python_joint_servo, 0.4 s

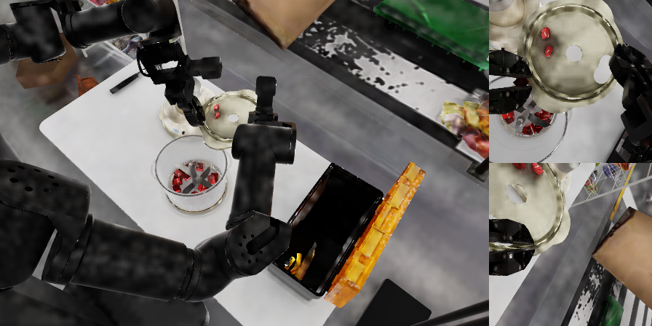R joints -45 -41 50 -87 -53 40 4, 618 -140 218, 61 46 -65, 59 -81 -2, 6. L joints -67 11 -58 -77 87 91 32, 466 -26 244, 16 -21 -96, -81 -59 -1, 12. Camera 68 -534 1024, 40 34 -85, 65 -76 0
right.servo_j([-0.787, -0.709, 0.866, -1.523, -0.919, 0.699, 0.067])
right.gripper.move(0.006)
left.servo_j([-1.176, 0.197, -1.010, -1.351, 1.514, 1.593, 0.552])
left.gripper.move(0.012)

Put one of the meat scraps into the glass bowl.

right.gripper.move(0.000)
left.servo_j([-1.123, 0.381, -1.317, -1.662, 2.317, 1.248, 1.293])
left.gripper.move(0.000)
